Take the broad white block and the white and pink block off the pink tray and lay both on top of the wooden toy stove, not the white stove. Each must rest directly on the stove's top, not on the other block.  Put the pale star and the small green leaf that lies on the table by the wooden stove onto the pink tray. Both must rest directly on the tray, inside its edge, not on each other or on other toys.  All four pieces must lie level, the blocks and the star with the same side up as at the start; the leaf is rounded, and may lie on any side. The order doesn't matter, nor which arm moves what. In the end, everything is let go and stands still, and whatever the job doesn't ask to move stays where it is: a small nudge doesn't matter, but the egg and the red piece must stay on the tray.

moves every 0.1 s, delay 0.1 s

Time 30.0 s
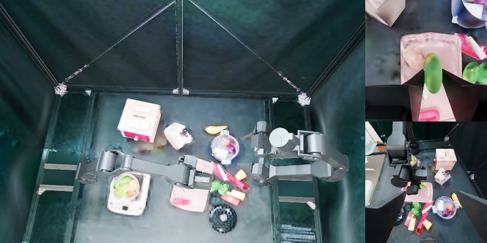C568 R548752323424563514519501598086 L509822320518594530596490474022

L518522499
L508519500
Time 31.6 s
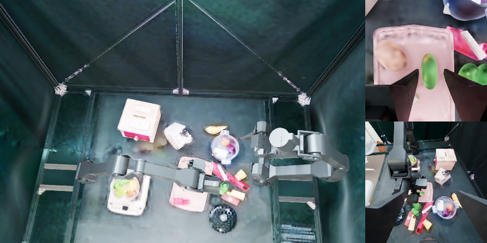C568 R548752323424563514519501598086 L516827319518594530596490474042

L493464501
L493474500
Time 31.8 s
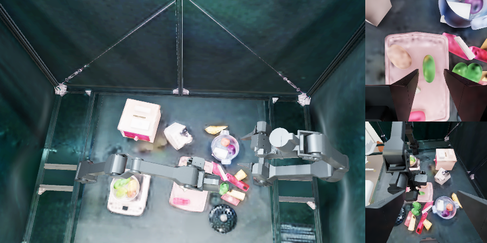C568 R548752323424563514519501598086 L515819319518594530596490474042

L497488500
L499496500
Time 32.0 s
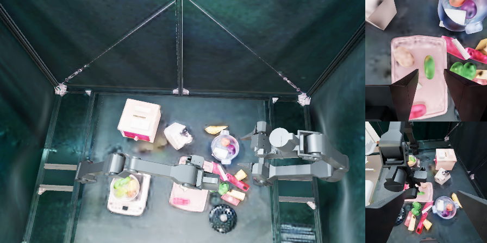C568 R548752323424563514519501598086 L514815319518594530596490474042

hold
hold
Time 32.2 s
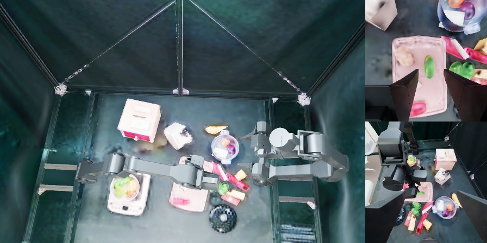C568 R548752323424563514519501598086 L514814319518594529596490474042

hold
hold
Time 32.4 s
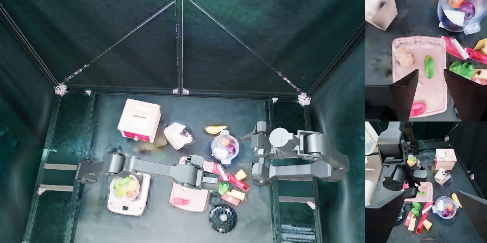C568 R548752323424563514519501598086 L514814319518594529596490474042

hold
hold
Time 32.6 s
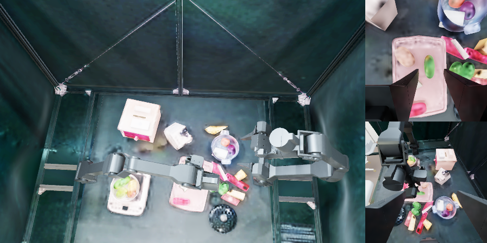C568 R548752323424563514519501598086 L514814319518594529596490474042

hold
hold
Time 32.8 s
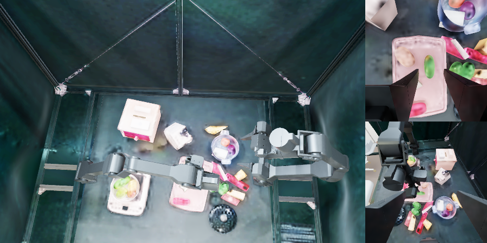C568 R548752323424563514519501598086 L514814319518594529596490474042

hold
hold
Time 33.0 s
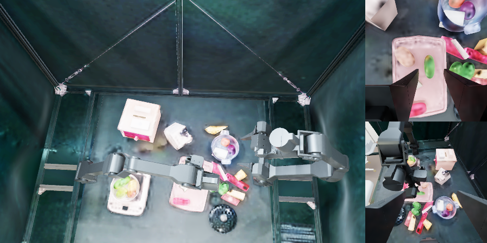C568 R548752323424563514519501598086 L514814319518594530596490474042

hold
hold
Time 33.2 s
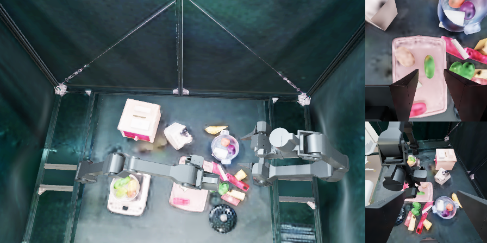C568 R548752323424563514519501598086 L514814319518594530596490474042

done
